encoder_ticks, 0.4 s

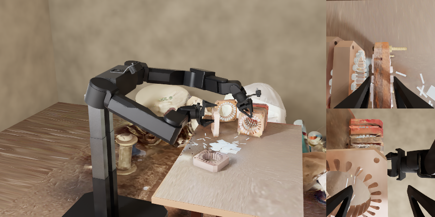R joints -69 2 99 -92 20 -10 67, 581 181 118, 89 45 -1, 3 -3 100, 86. L joints 80 -31 -77 72 75 39 -64, 767 223 118, 54 1 -84, 0 -100 -1, 36. Torso joints 100. Base. Camera 935 -1654 818, -31 89 -34, 94 33 0
1266,2066,3178,1001,2280,1931,2809,86,2959,1695,1168,2866,2903,2496,1325,36,100,0,0,2048

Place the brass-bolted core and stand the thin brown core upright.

1267,2079,3183,957,2293,1938,2854,88,2981,1681,1168,2893,2903,2515,1291,38,100,0,0,2048
